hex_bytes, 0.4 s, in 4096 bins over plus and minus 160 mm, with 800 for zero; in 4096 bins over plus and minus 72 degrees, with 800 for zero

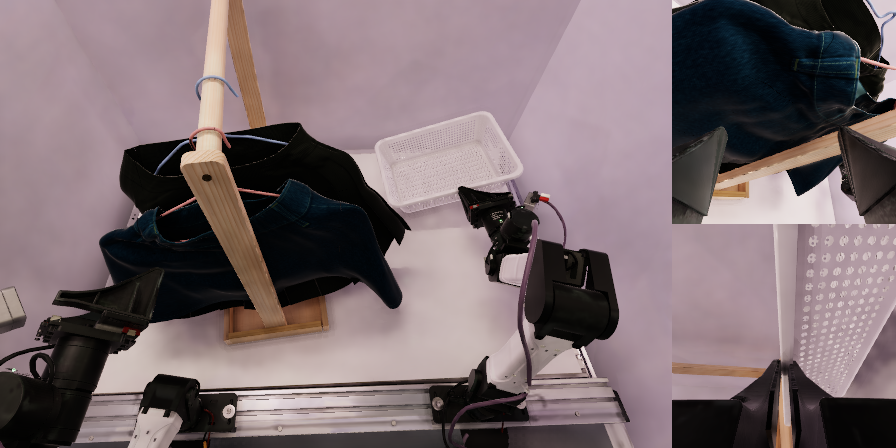R 323 697 571, -11 7 99, 27 96 -3, 7. L -281 473 216, 3 1 100, 63 -78 -1, 91. Camera 853, 0 83 56, 100 0 0

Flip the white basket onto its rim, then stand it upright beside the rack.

7F88067F87D57FD7ABFFF800800800800800800013
